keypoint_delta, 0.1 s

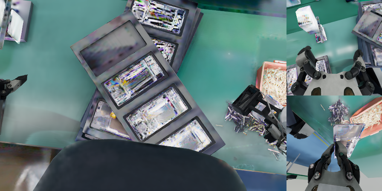R 328 901 71, 0 100 0, 67 0 74, 3. L -344 821 216, 28 60 75, 93 2 -36, 120. Camera 1056, 0 99 17, 100 0 0

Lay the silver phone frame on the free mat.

R504505494499500509501500492
